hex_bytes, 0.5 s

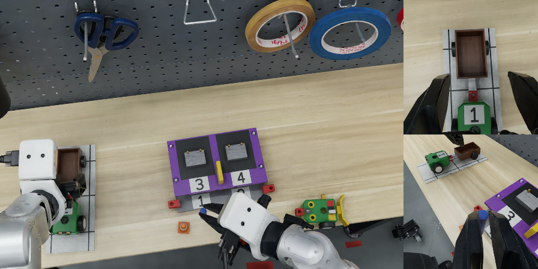R 8 673 123, -79 46 40, 45 0 89, 9. L -228 715 186, -1 82 57, 100 -2 5, 56. Camera 787, 0 94 35, 100 0 0

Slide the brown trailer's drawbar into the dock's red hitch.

7D480380C79A7F9850FFF7BB7C98C08427D27CE4F4
